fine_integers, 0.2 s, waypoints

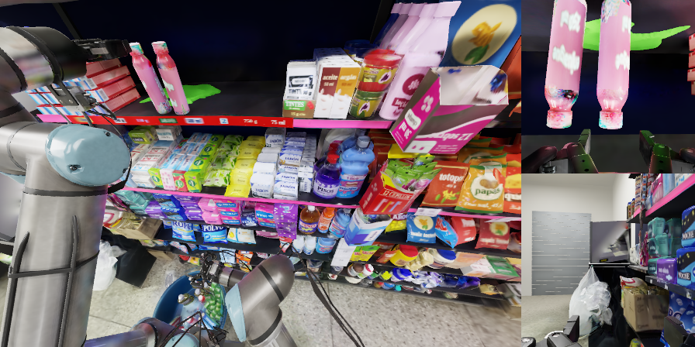R 290 432 897, 14 99 0, 99 -14 0, 87. L 508 398 1731, 100 1 -6, -1 100 2, 56. Camera 80 -16 1773, 69 16 -70, 15 -99 -8
29050,43219,89715,-13109,-11401,-13089,8716,50817,39819,173057,48,16346,247,5568

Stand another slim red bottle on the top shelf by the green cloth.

29048,43217,89721,-13113,-11379,-13078,8759,49896,39815,174072,48,16304,240,5580
